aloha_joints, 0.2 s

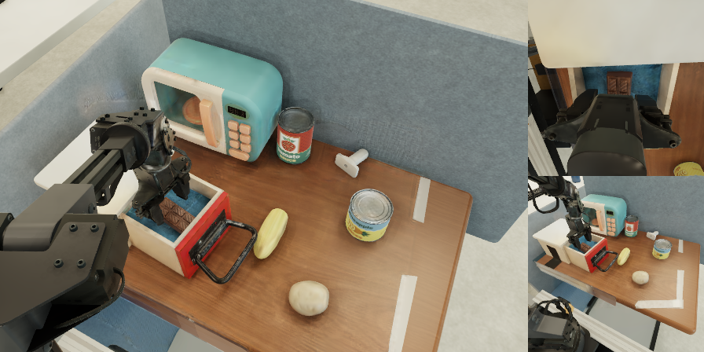R joints 28 7 22 5 59 -63, 264 140 86, -4 -2 -100, 100 -4 -4, 42. Camera 21 -146 596, 54 30 -78, 48 -88 0
[0.486, 0.131, 0.375, 0.095, 1.036, -1.102, 0.86]

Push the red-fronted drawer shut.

[0.343, 0.002, 0.397, 0.173, 1.095, -1.271, 0.89]
